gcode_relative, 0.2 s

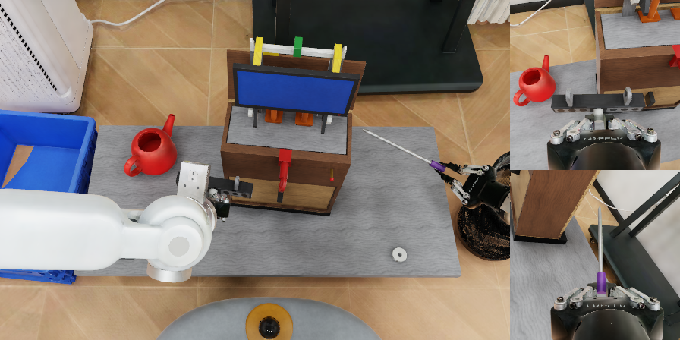R 513 -374 338, 70 43 -57, 72 -44 54, 14. L 419 109 411, 54 -6 -84, -17 -99 -3, 15. Camera 84 27 1233, 43 0 -90, 0 -100 0

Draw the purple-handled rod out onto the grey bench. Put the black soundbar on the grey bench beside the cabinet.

T1 G91 G1 X1.9 Y2.8 Z-20.7 A1.8 B5.3 C-1.6 S0.0
T2 G91 G1 X-3.6 Y-0.5 Z-28.0 A-0.2 B-0.2 C-1.6 S0.0
